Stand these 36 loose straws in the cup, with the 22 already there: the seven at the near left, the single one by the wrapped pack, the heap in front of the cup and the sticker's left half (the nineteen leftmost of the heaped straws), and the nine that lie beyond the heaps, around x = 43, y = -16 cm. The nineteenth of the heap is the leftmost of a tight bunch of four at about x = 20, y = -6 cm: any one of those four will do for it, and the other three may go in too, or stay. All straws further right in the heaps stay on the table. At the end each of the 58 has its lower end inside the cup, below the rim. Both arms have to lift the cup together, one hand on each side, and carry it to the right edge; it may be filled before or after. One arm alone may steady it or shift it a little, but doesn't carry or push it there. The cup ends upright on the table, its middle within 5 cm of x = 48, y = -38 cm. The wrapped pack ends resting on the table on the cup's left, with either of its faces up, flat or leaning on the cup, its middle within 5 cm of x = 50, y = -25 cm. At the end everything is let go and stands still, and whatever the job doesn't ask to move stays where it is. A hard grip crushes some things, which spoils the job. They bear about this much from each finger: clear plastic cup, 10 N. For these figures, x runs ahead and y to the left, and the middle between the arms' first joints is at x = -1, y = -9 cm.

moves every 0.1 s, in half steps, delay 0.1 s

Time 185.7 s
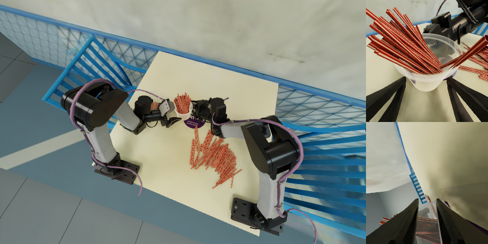C569 R505668338435540565509588454032 L491667326588537531534496406074

R489486495 L508482508507502495500
R489486495 L508482508507502495500
R489488495 L508482508507502495500
R489490495 L508482508507502495500
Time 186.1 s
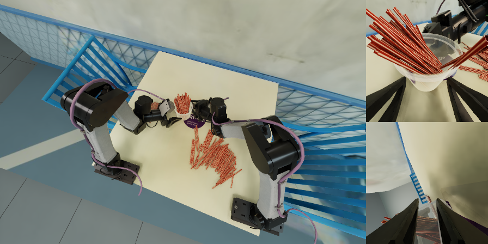C569 R505668338435540565509589454032 L491667326588537531534496406074

R489490494 L508480508507502495500
R489492494 L508482508507502495500
R489492494 L507482506507502495500
R489492494 L507482506507502495500
R489492494 L507484506507502495500
R489490494 L507480506507502495500
R489488494 L507478506507502495500
R489478494 L507470506507502495500
R489472494 L507462506507502495500
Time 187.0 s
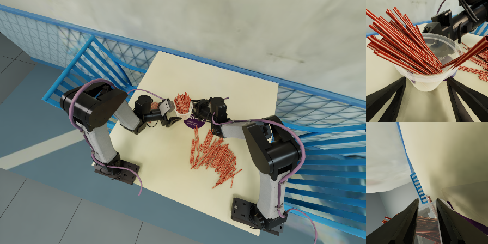C569 R505667338435540565509589455032 L491666326588537531534496406074

R489458494502496502500 L507448506507502495500
R489450494502494502500 L507442506507502495500
R488446491500494502500 L505436503505502497500
R488446491500494502500 L505436503
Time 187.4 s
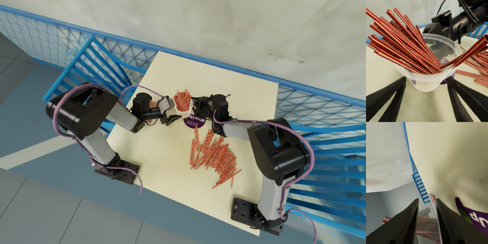C569 R506660338435538566508589456032 L491659326588535532535498406074

R488468491498494502500 L505456503
R488488491496494501500 L505476503
R488506491496494501500 L505494503
R488508491496494501500 L505496503
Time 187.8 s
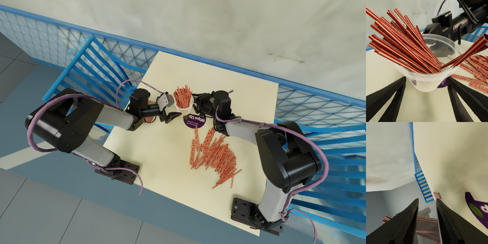C569 R506654338436538567508590457032 L491653326588535532534498406074

R487506493498494502500 L505494503
R487504493498494502500 L505492503
R485504493497494503500 L505492505
R485504493497494503500 L505492505
R487502493497494503500 L505492505
R487502493500494502500 L505492505505502497500
R487502493500494502500 L505492505
R487502493498494502500 L505492505
R487504493497494503500 L505492505505502497500
R487502493497494503500 L505492505
R485502493500494502500 L505492505
R487502493500494502500 L505492505
R487504493498494502500 L505492505
R487502493497494503500 L505492505
R485502493497492503500 L505492503
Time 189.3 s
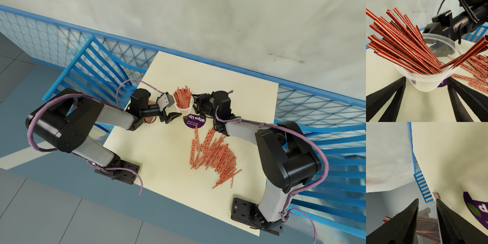C569 R506654338436539566508589456032 L492654326588536531534497406074

R485502493499492504500 L503490503
R485502493499492504500 L503492503
R504502493499492504500 L523490505
R524502495499492504500 L542490505
R550504495497492503500 L568490507
R568504490500490502500 L585492504
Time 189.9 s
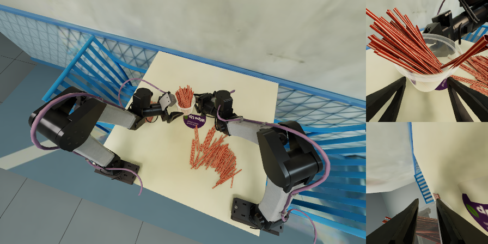C569 R509654339437538567507589456032 L495653327588536531534498406074

R550506486500490502500 L567494500
R549508484500488502500 L567494502
R552510485500486502500 L569496505
R550512484498486502500 L566496508
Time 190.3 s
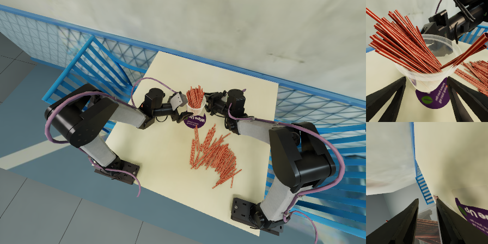C569 R521654340437538568506589456032 L507653327589535530532499405074

R557512484498486502500 L572498508
R559516482498486500500 L572500508
R552520479496488499500 L566502508
R556522479496488501500 L568504507
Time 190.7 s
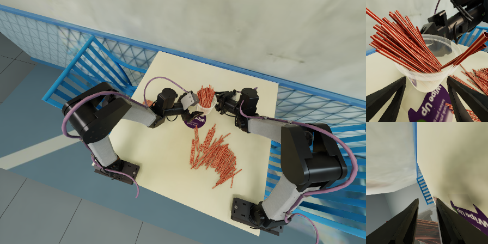C569 R535653342437537568506590457032 L521653328589534530532500405074

R560524478494488501500 L572506506
R552526479494488501500 L564508506
R556526477493486503500 L568508507
R560526480493486503500 L572508508
